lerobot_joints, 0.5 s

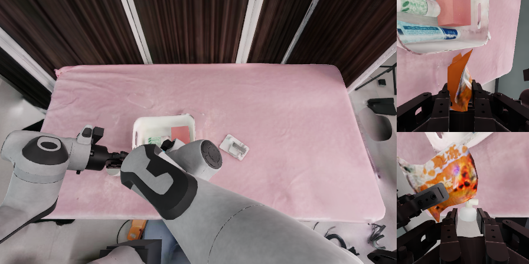R joints 35 -5 18 -151 90 154 -51, 279 156 172, -2 66 -75, -40 -69 -60, 29. L joints 1 -17 14 -161 -51 118 4, 328 179 183, 2 -75 -66, 2 -66 75, 23. Camera 146 -40 862, 40 2 -92, -1 -100 -3
{"right_j1.pos": 34.6, "right_j2.pos": -5.3, "right_j3.pos": 17.7, "right_j4.pos": -150.6, "right_j5.pos": 90.3, "right_j6.pos": 154.1, "right_j7.pos": -50.9, "right_grip.pos": 34, "left_j1.pos": 1.4, "left_j2.pos": -16.8, "left_j3.pos": 14.2, "left_j4.pos": -161.4, "left_j5.pos": -51.0, "left_j6.pos": 118.2, "left_j7.pos": 4.3, "left_grip.pos": 27}

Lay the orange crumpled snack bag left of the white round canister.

{"right_j1.pos": 30.6, "right_j2.pos": -22.3, "right_j3.pos": 13.8, "right_j4.pos": -158.4, "right_j5.pos": 73.6, "right_j6.pos": 144.6, "right_j7.pos": -37.1, "right_grip.pos": 50, "left_j1.pos": 1.7, "left_j2.pos": -17.7, "left_j3.pos": 14.4, "left_j4.pos": -161.0, "left_j5.pos": -50.0, "left_j6.pos": 117.3, "left_j7.pos": 3.1, "left_grip.pos": 0}
